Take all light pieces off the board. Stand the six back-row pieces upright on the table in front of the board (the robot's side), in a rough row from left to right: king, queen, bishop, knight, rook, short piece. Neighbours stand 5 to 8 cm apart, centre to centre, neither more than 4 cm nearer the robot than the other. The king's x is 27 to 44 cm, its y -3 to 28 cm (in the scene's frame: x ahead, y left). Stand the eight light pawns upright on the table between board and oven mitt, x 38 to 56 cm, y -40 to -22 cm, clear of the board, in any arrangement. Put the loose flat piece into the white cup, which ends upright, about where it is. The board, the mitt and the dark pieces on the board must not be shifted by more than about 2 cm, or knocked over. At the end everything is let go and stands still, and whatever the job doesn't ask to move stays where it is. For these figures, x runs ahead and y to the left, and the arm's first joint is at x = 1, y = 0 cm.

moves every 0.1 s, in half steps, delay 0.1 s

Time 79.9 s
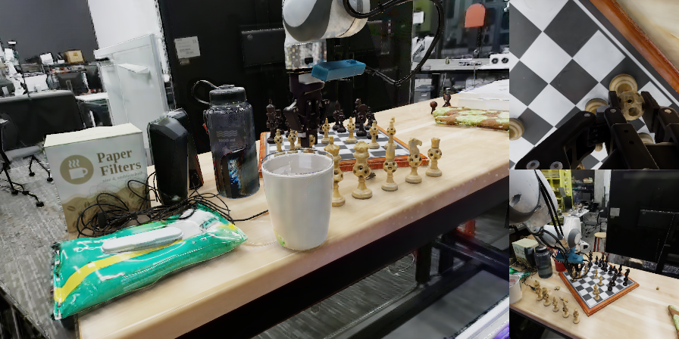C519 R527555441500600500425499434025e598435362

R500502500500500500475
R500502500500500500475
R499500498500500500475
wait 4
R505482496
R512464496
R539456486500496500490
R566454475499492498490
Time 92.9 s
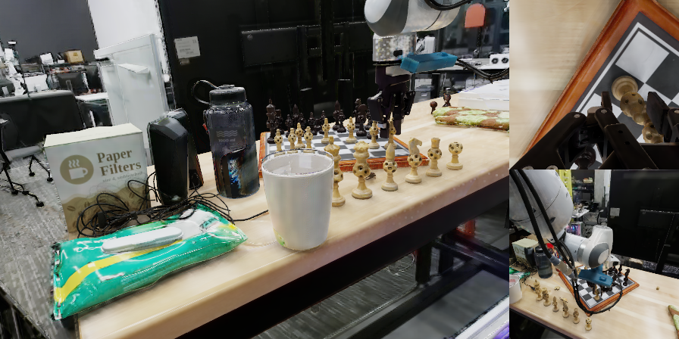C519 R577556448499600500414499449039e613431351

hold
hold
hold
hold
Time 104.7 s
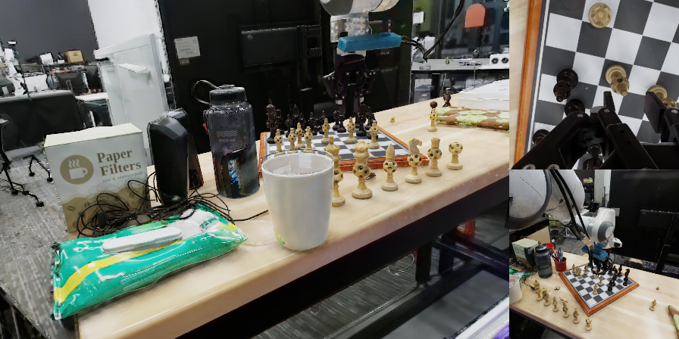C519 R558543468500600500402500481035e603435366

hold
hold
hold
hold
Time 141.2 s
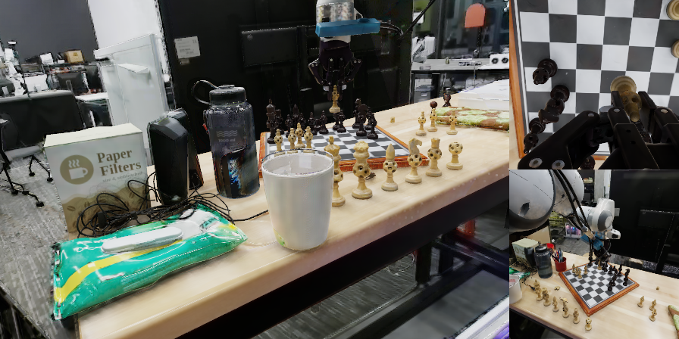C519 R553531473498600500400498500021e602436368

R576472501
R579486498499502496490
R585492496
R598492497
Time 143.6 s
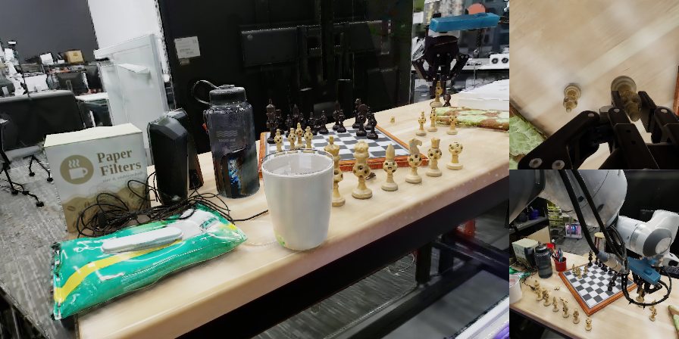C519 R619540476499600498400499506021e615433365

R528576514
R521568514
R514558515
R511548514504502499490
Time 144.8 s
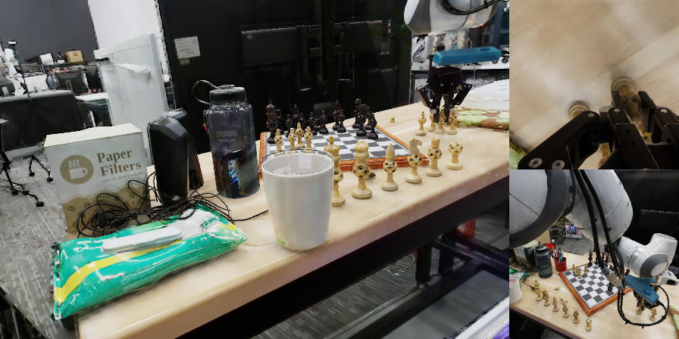C519 R622557476499600498400499507021e613436372

R507514512
R507510512
R507506512
R507506512
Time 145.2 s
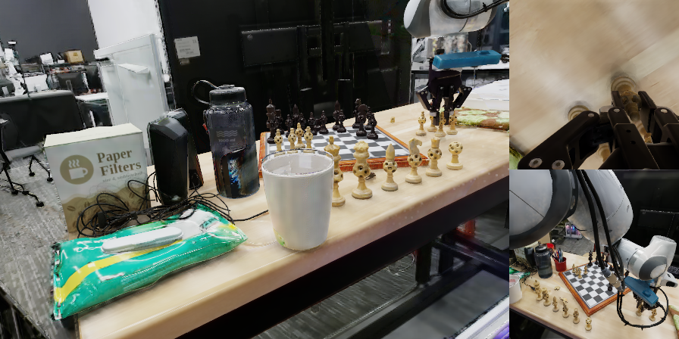C519 R622558476499600498400500507021e613437373

R507506512
R507506510
R506506505
R504504502
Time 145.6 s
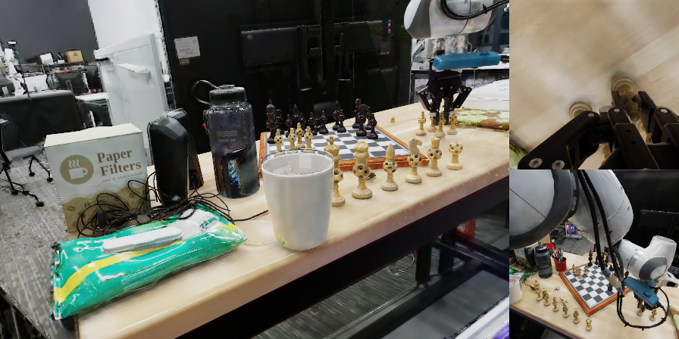C519 R623559477500600500400500507021e613437374

hold
hold
hold
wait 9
R500498500500500500515
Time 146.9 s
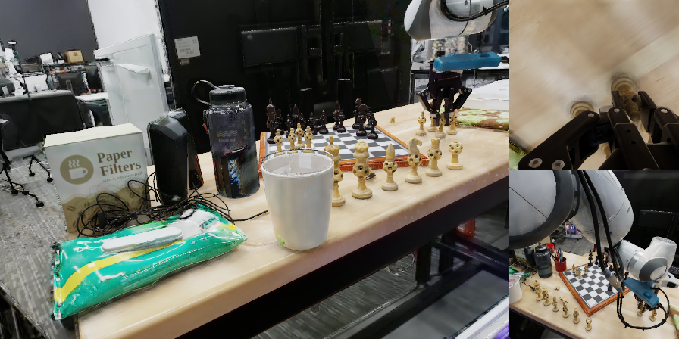C519 R623559477500600500400500507021e613437374

R500500500500500500515
R500500500500500500515
R500500500500500500507
hold
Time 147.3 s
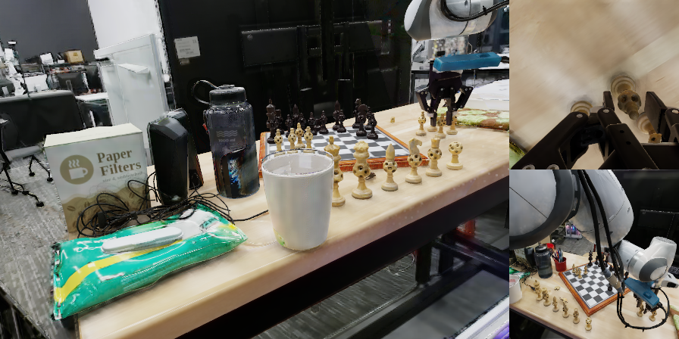C519 R623559477500600500400500507036e613437374

hold
R498476501
R497454500
R483420498500498500500
R470392493499496498500
R449396486496492498500
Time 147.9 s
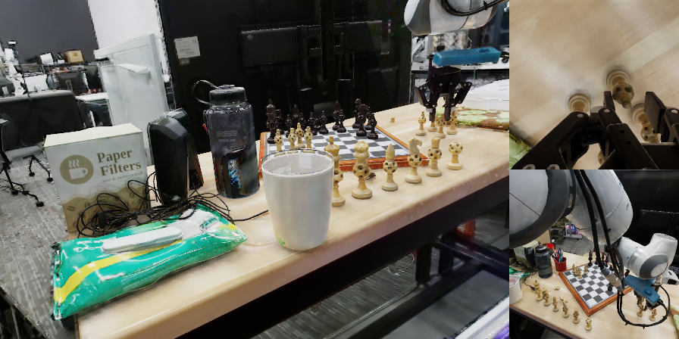C519 R621553479499600502400498505035e613436370

R434410479496490498500
R425430476495488496500
R446454481495492494500
R441470482495492494500
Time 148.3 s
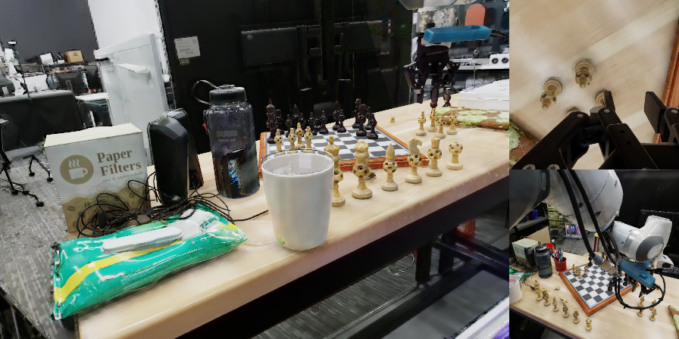C519 R611542477497600502400497498035e614433364

R437480482494490492500
R426482481494488492500
R441484482494492492500
R438486484495492494500
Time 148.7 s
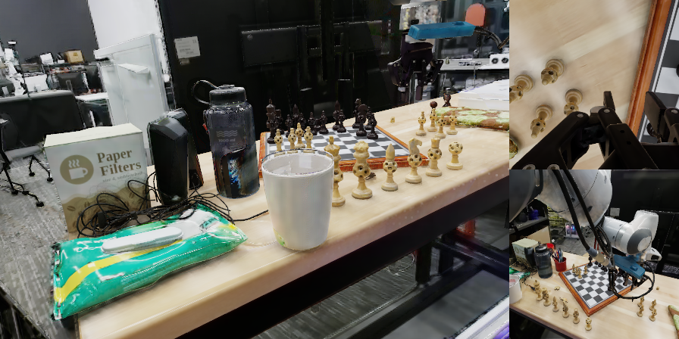C519 R599540475497600502400497491035e613433363

R435488484495490494500
R427488482497488492500
R441488484497492492500
R436490485497492492500
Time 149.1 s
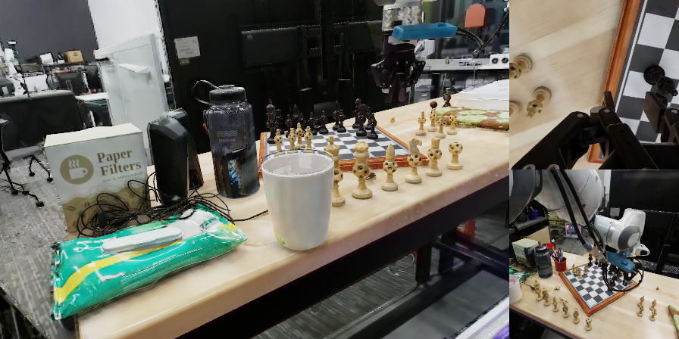C519 R586540473496600502402497483035e611433362

R433490488497492492500
R425490486497490492500
R440492490497492492500
R437494492497492492500
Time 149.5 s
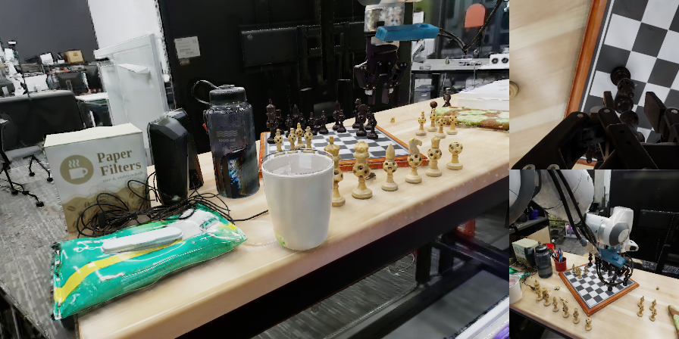C519 R576539471496600502403497477035e609433362

R434498495496490491500
R424500495496488491500
R438500497496492491500
R433502498496492491500
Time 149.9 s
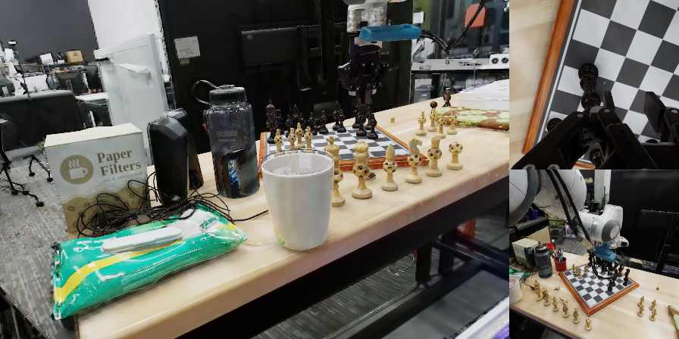C519 R563539469496600502405497469035e607433362

R430502497496490491500
R420502497496488491500
R437502500496492491500
R434502499496492491500
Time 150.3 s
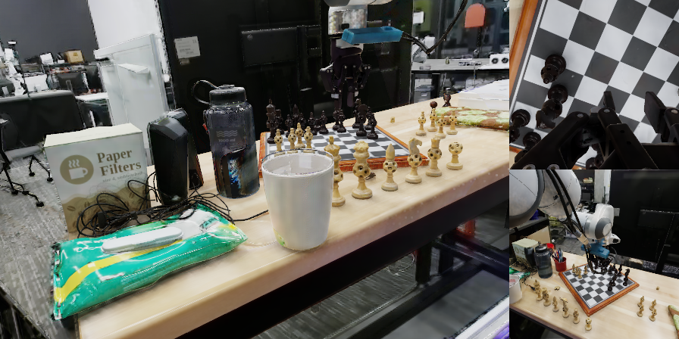C519 R551539467496600502408497462035e604434364

R430502500496492491500
R419502498497490492500
R437502500497492492500
R440502500496494491500
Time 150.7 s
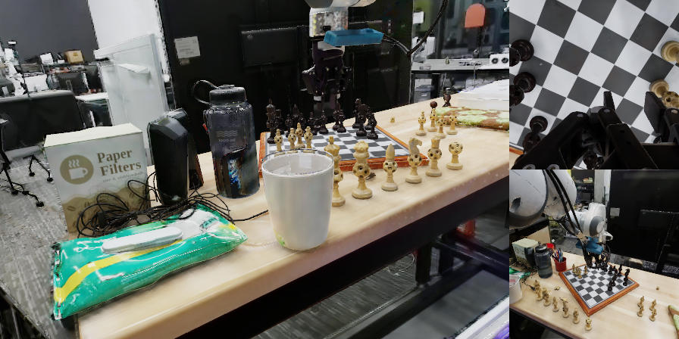C519 R540539465496600502411497455035e600436366

R446502501496494491500
R447500502497494492500
R452502503498496491500
R468502504498498491500
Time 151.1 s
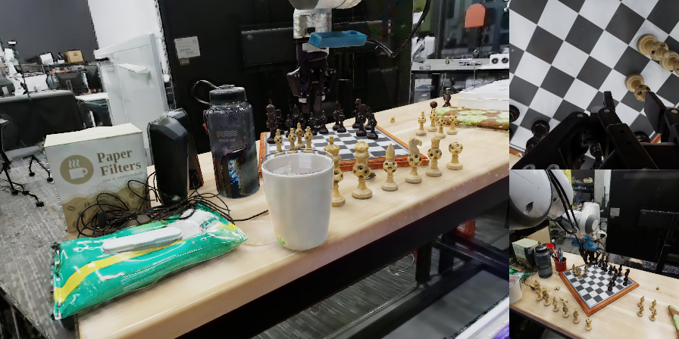C519 R532539464496600501413497451035e597437368

R476506505497500490500
R482508506497500490500
R485510506497500490500
R486512505498500491500
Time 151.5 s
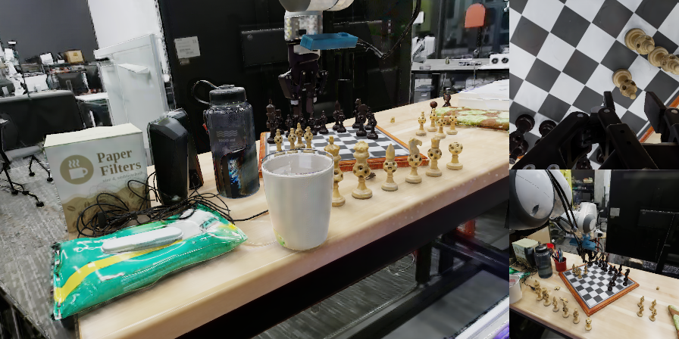C519 R528540464496600501414497449035e595438369

R486512505497500492500
R486510505498500491500
R485510506498500491500
R488506507500502493500
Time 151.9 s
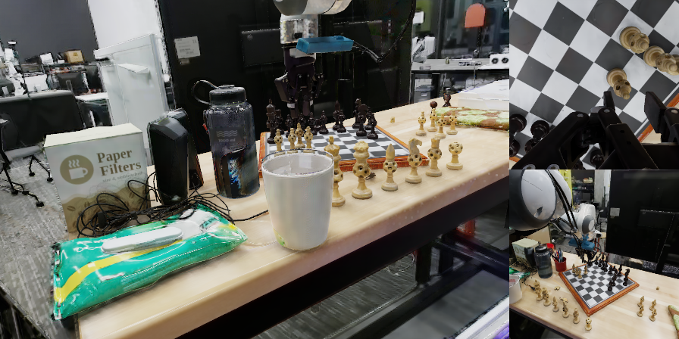C519 R525542463496600500415497447035e594439371

R493504508500502493500
R499502508500504493500
R502502509500504493500
R502502509500504493500
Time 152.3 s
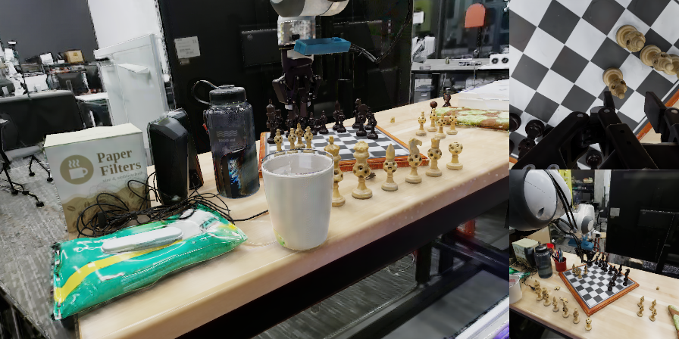C519 R524542463497600500415497447035e593439371

R502502509500504493500
R500502507498504494500
R501500504
R502500503
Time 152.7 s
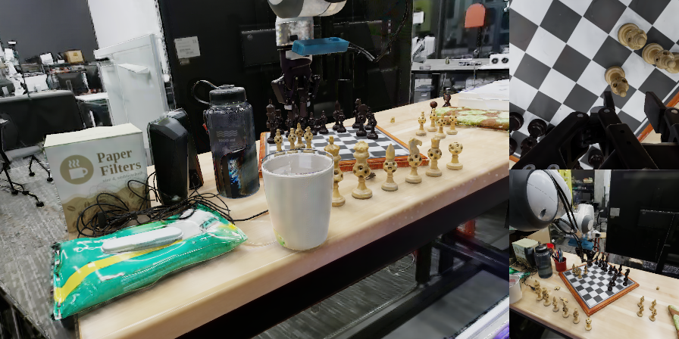C519 R524542464499600501415499448035e592440372

R504500502
R504498502
hold
hold
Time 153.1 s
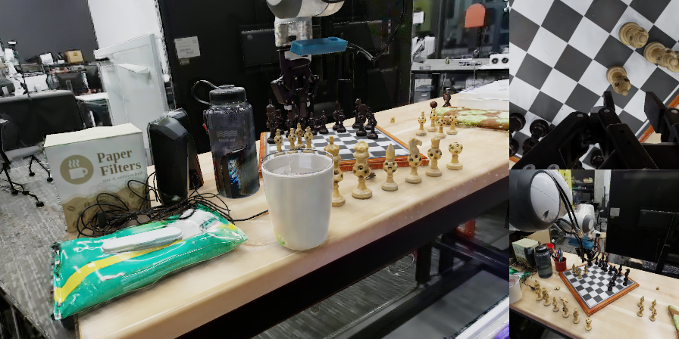C519 R524542465500600500414500449035e592440373

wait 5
R500516497
R500532497
R500544497
R500550500
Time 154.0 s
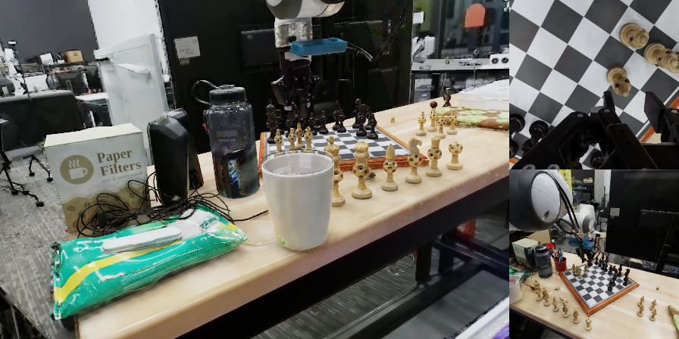C519 R524544464501600499414500449035e591441373

R497548502
R496540505
R495534504505498504500
R495528504505498504500
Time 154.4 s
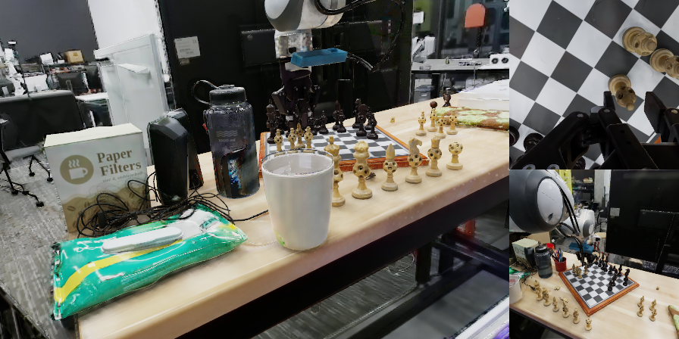C519 R525550464501600498414500449035e590442375

R495528504505498504500
R498528504505498504500
R498526504505498504500
R498522504505500504500
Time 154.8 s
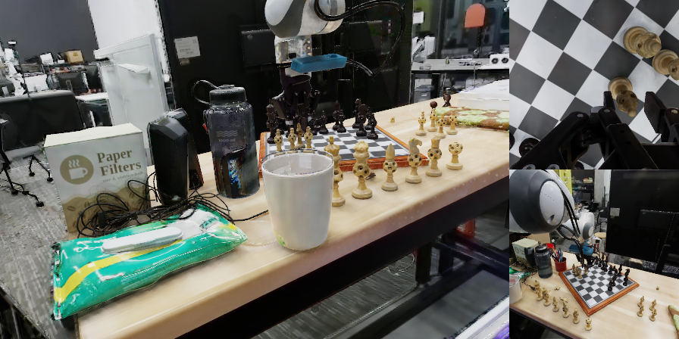C519 R524552464501600498414500449035e590443376

R498516504505500504500
R498510504505498504500
R498508504505498504500
R498508504505498504500
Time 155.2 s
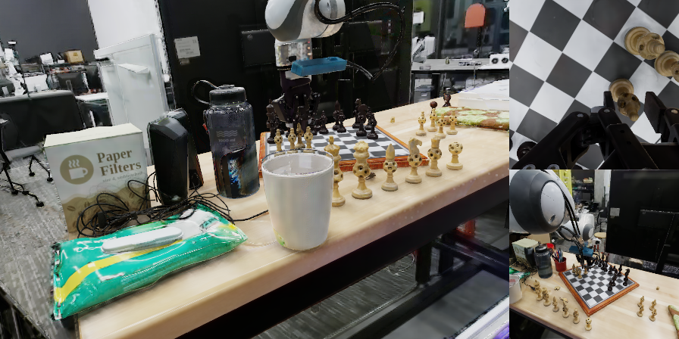C519 R524554464501600498414500449035e589443376

R500506503
R500504500
hold
hold
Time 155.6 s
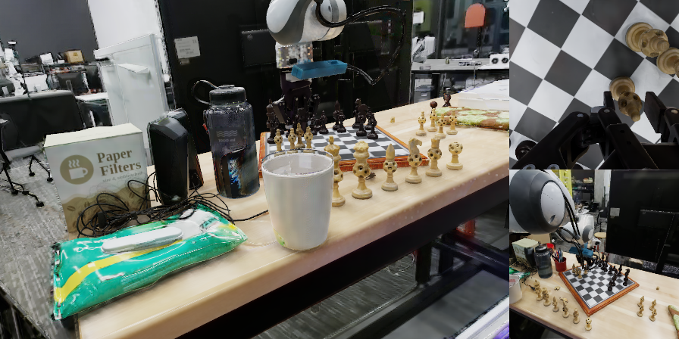C519 R524555464500600500414500449035e589443376

R502496499
R502496499
R502496499
R502496499
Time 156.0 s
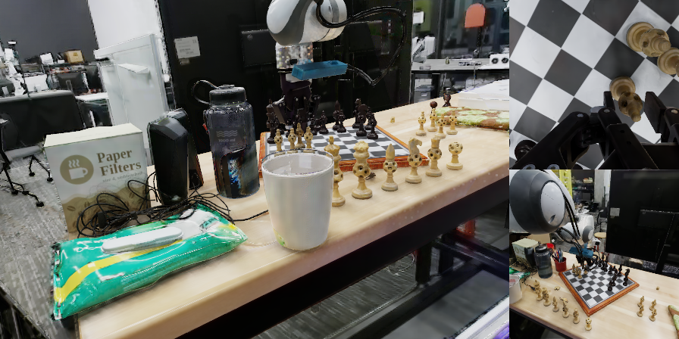C519 R524555464500600500415500448035e589443376

R502496499
R502496499
hold
hold
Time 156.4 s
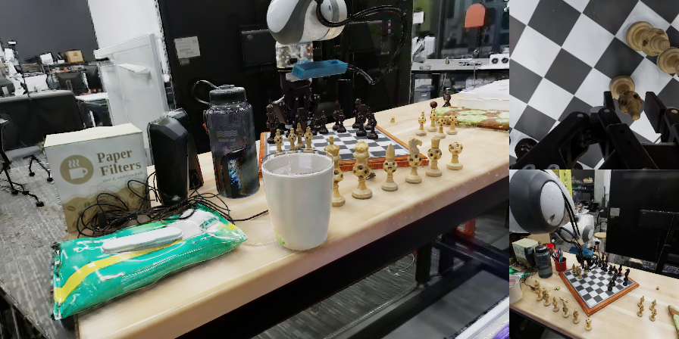C519 R524555465500600500415500448035e589443376

hold
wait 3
R502500499500502500465
R502500499500502500465
R500500500500502500467
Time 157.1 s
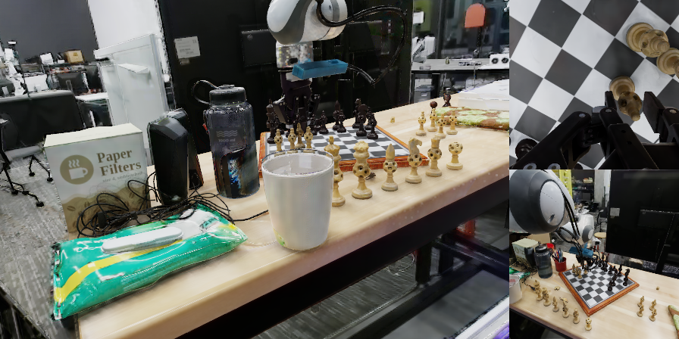C519 R524555464500600500415500448028e590443376

R500500500500502500478
R500500500500502500480
R500500500500502500480
R499500498500500500480
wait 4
R499478498
R499456498
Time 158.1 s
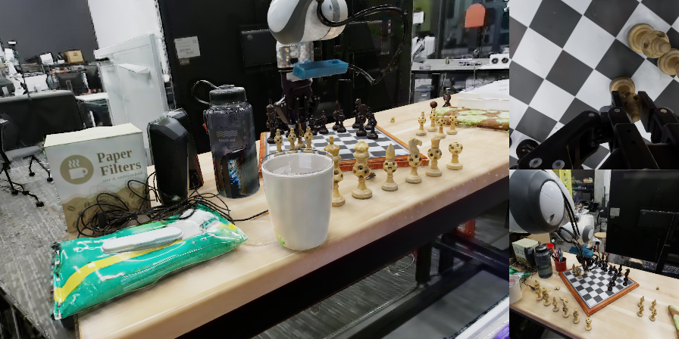C519 R524555464500600500415500448021e590442375

R513424500
R527400500
R567394500
R601398502
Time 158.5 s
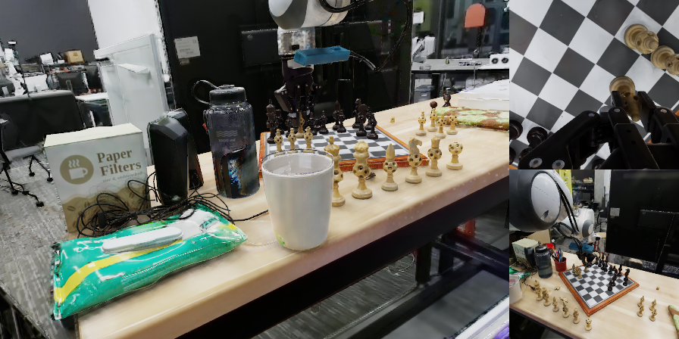C519 R526545464499600501414500449021e593440372

R617430503
R619460499
R612482493
R582496489
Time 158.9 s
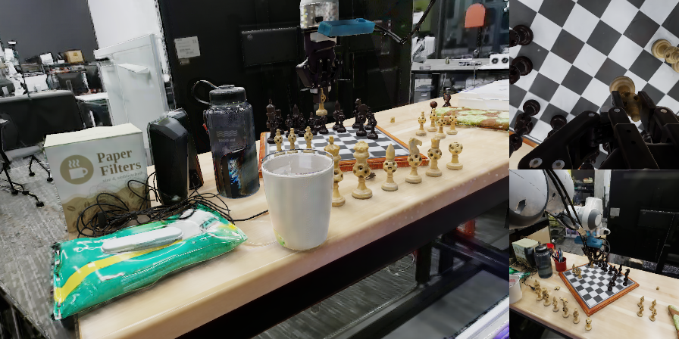C519 R541534466499600502414500450021e600435366

R580500490
R582502493
R592502496
R577502500
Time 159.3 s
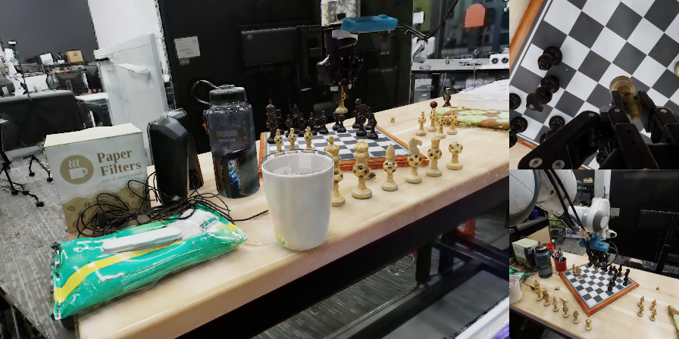C519 R554534465500600500414500450021e605433362

R580500500
R584500502
R592502503
R578502507
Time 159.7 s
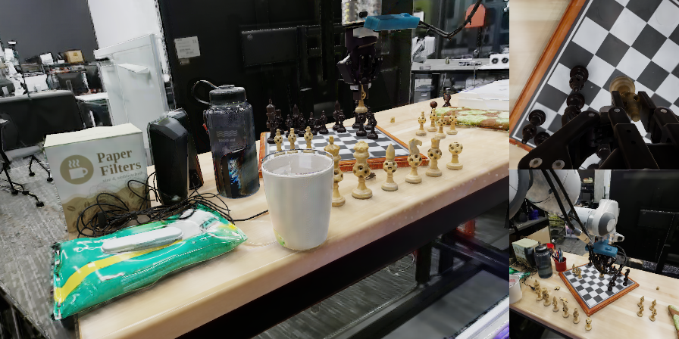C519 R568534464500600499414499450021e609432359

R579502508
R582502509
R592502509
R576500508
